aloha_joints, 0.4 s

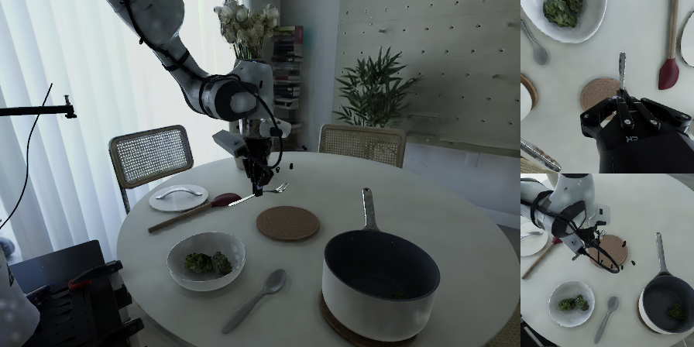R joints 0 22 5 -118 0 142 9, 598 60 114, 2 4 -100, 9 100 4, 8. Camera 173 -576 487, 52 76 -39, 82 -57 -1
[0.008, 0.390, 0.083, -2.056, -0.001, 2.479, 0.161, 0.10]

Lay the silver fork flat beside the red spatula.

[0.149, 0.713, 0.073, -1.652, -0.079, 2.367, 0.257, 0.00]
